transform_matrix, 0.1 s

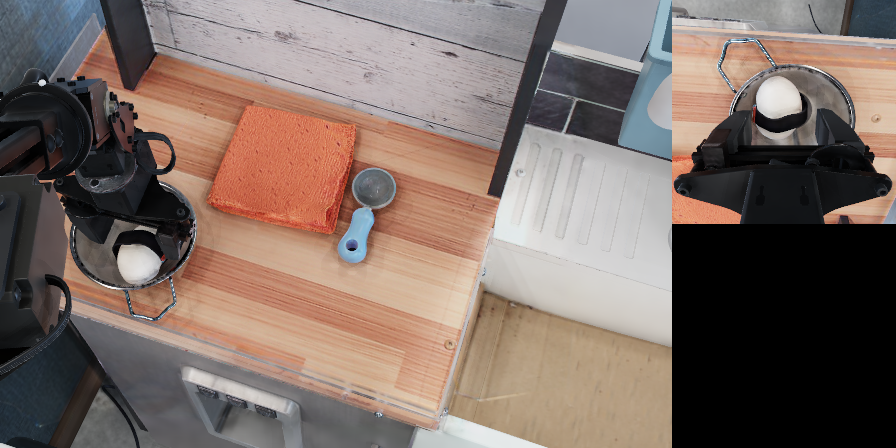R 244 111 40, 2 0 -100, -8 100 0, 49. Camera 16 -131 608, 44 16 -88, 34 -94 0
matrix: -0.997 -0.078 0.020 0.244 -0.078 0.997 0.000 0.111 -0.020 -0.001 -1.000 0.040; gripper: 0.049

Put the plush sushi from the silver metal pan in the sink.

matrix: -0.998 -0.070 0.008 0.242 -0.070 0.998 0.001 0.111 -0.008 0.000 -1.000 0.026
